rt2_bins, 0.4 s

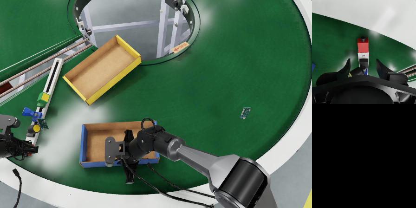R 227 68 38, -4 44 -90, -100 -6 2, 2. L 279 386 71, 44 -4 -90, 13 99 2, 50. Camera -2 2 850, 48 -6 -88, -2 -100 5

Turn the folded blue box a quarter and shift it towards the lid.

0 143 128 143 131 133 73 255 129 127 128 128 128 128 102
